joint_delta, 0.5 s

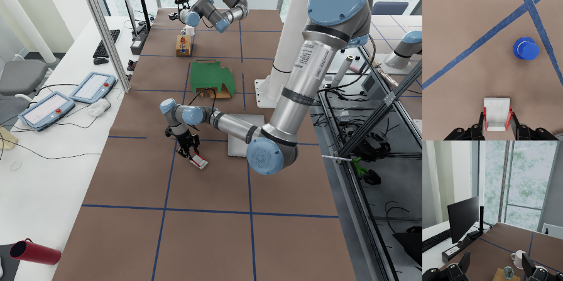R joints 44 -46 96 -142 53 120, 655 -407 326, 42 -87 -26, -90 -44 4, 87. L joints -54 -111 -85 -76 -126 6, 494 519 44, -33 25 -91, -60 -80 0, 48. Camera 378 1109 1013, 2 -58 -82, -100 -4 -1

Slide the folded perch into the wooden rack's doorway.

R500500500500500500499 L507449555573509539460
